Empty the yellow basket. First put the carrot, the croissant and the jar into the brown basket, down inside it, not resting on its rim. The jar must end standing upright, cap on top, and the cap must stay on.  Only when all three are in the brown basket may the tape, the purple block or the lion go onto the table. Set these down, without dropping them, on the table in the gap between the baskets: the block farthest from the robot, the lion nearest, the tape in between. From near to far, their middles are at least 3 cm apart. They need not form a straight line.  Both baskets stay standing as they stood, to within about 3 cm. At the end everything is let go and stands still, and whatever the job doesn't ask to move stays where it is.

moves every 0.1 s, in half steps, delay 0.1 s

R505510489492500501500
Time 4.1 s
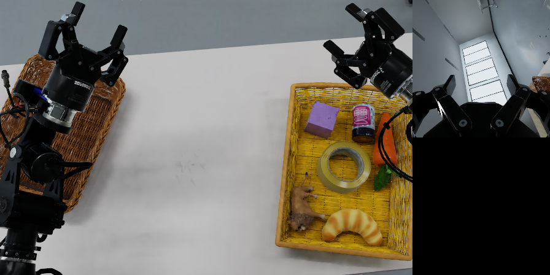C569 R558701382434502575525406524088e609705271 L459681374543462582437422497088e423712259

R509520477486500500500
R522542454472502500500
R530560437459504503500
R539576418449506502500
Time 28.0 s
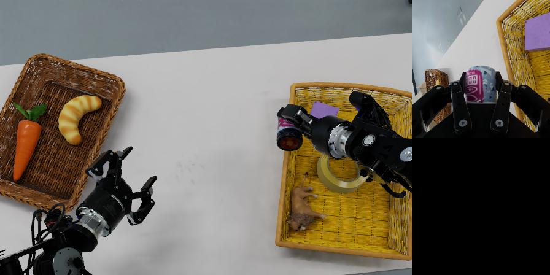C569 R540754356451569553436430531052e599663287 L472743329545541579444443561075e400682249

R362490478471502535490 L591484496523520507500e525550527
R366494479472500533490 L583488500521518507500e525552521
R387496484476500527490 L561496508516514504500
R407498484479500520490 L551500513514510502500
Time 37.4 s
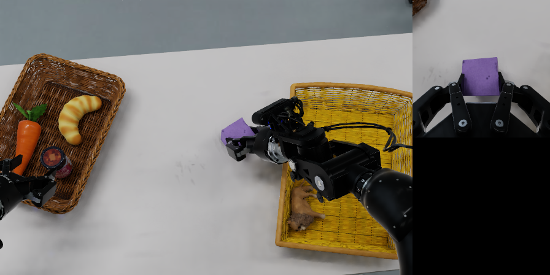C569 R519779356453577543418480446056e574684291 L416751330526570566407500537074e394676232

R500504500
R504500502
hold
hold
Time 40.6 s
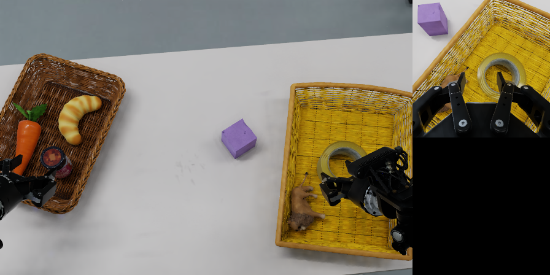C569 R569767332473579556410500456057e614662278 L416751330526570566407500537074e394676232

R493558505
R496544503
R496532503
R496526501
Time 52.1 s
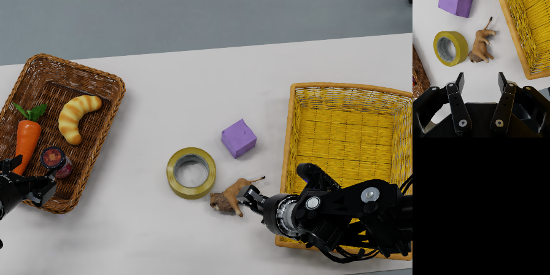C569 R524758308466590528426456551062e595661288 L416751330526570566407500537074e394676232

hold
hold
hold
hold
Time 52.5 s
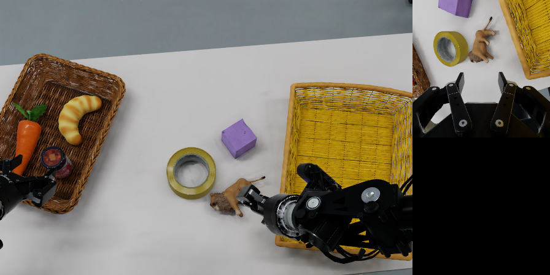C569 R525758308466590528426456551062e595661288 L416751330526570566407500537074e394676232

hold
hold
hold
hold
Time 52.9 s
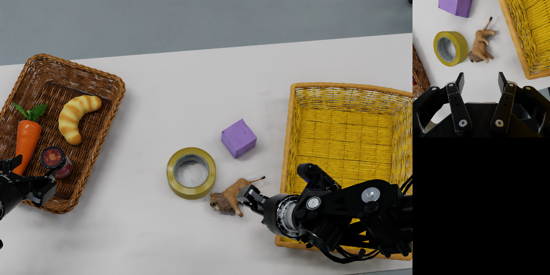C569 R525758308466590528426456551062e595661288 L416751330526570566407500537074e394676232

hold
hold
hold
hold
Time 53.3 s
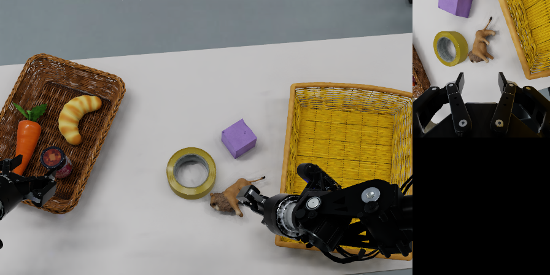C569 R525758308466590528426456551062e595661288 L416751330526570566407500537074e394676232

done
